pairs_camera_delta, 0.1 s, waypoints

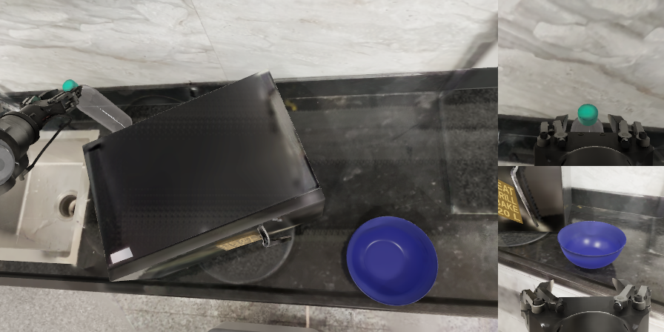R 344 372 643, -25 -62 74, 90 -43 -5, 88. L -417 -175 802, 7 -58 81, 98 -10 -16, 61. Camera 885, -17 -27 -95

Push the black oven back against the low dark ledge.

R: position x=-47 y=+2 z=+19 rotation rx=+6.1 ry=-6.1 rz=-5.6 | L: position x=-15 y=+31 z=-20 rotation rx=-0.1 ry=-0.3 rz=+0.1 grip=+1
